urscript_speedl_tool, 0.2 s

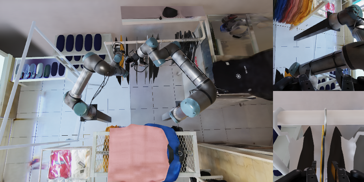R -200 1578 931, -3 71 71, 100 1 4, 34. L -63 1112 525, -56 81 -15, -82 -57 -3, 53. Camera 1492, 0 96 26, 100 0 0

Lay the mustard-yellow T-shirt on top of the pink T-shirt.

speedl(in_tool([0.000, 0.000, 0.010, 0.00, 0.00, 0.00]), a=5) # right
rq_move(158) # right
speedl(in_tool([0.000, 0.000, 0.000, 0.00, 0.00, 0.00]), a=5) # left
rq_move(102) # left
